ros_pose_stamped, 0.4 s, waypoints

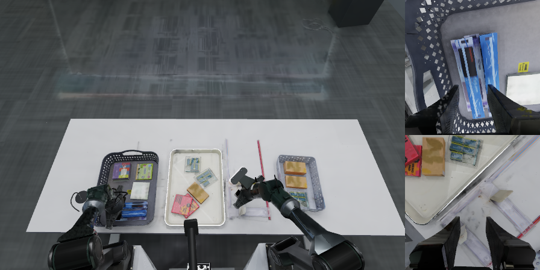R 220 -171 117, 28 26 -92, 70 -71 1, 37. L 165 327 70, 1 0 -100, 99 -12 2, 39. Camera -84 -18 1031, 54 0 -84, -1 -100 -1
right_pose: {position: {x: 0.2201, y: -0.1713, z: 0.1173}, orientation: {x: -0.907, y: -0.374, z: -0.181, w: 0.070}}
right_gripper: {position: 0.0370}
left_pose: {position: {x: 0.1649, y: 0.3267, z: 0.0701}, orientation: {x: 0.747, y: 0.665, z: 0.004, w: 0.007}}
left_gripper: {position: 0.0391}

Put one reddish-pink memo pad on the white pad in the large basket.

right_pose: {position: {x: 0.2202, y: -0.1713, z: 0.1173}, orientation: {x: -0.907, y: -0.373, z: -0.181, w: 0.069}}
right_gripper: {position: 0.0380}
left_pose: {position: {x: 0.1765, y: 0.2578, z: 0.0949}, orientation: {x: 0.887, y: 0.461, z: 0.034, w: 0.005}}
left_gripper: {position: 0.0399}
